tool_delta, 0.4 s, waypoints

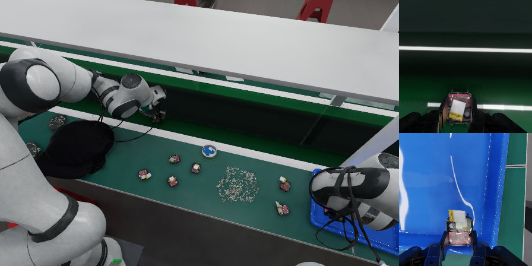R 469 806 236, 3 100 -1, -29 0 -96, 35. L -216 848 705, 8 95 31, 97 0 -24, 35. Camera 869, 0 81 58, 100 0 0

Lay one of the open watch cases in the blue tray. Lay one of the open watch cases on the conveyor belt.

R503487530499496500465 L498499498501500500465
